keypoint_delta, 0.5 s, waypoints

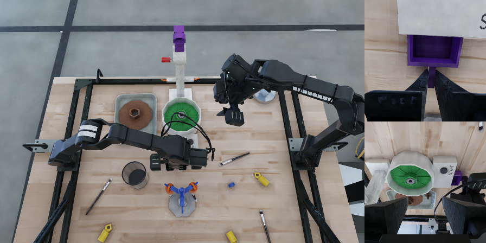R 122 801 425, -50 87 0, 3 1 -100, 52. L -31 995 271, 0 100 9, 100 0 4, 8. Camera 1020, -1 91 42, 100 1 0

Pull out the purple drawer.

R500500500500500504501500495 L501499489492500499508500500
